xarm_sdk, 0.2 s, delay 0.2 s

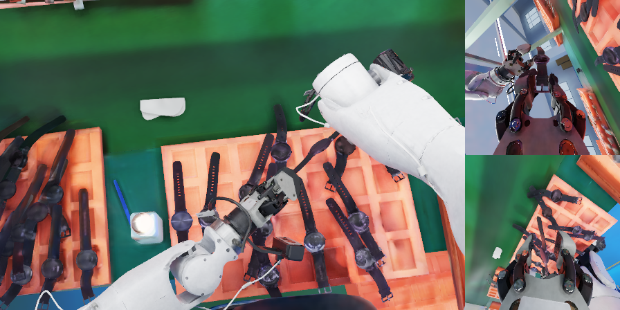R 498 -222 214, 12 -22 -97, -86 -51 1, 43. L 409 -93 183, 62 -78 -2, 36 31 -88, 20. Camera 191 37 1280, 24 -2 -97, -10 -99 0
right.set_servo_cartesian([497.7, -222.0, 214.2, 179.5, -14.8, -58.9])
right.set_gripper_position(301)
left.set_servo_cartesian([408.7, -92.6, 182.8, -91.4, 28.2, -142.3])
left.set_gripper_position(141)

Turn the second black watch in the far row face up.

right.set_servo_cartesian([496.6, -226.6, 214.1, 179.5, -14.6, -62.0])
right.set_gripper_position(299)
left.set_servo_cartesian([408.2, -92.4, 183.5, -96.9, 79.1, -149.6])
left.set_gripper_position(0)
